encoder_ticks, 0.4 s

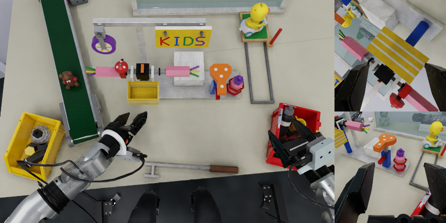R joints 34 -68 -48 -21 77 20 29, 276 -257 199, 88 44 -16, 44 -90 0, 59. L joints -49 79 -51 -27 56 -2 -18, 334 95 125, 76 -48 -44, 14 77 -62, 61. Camera 138 14 821, 28 0 -96, -2 -100 0
2433,1280,1500,1805,2919,2275,2379,59,1494,2947,1463,1740,2690,2024,1840,61

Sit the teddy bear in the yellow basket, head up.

2433,1280,1500,1805,2919,2275,2379,60,1334,2998,1468,1903,2692,1810,1779,60
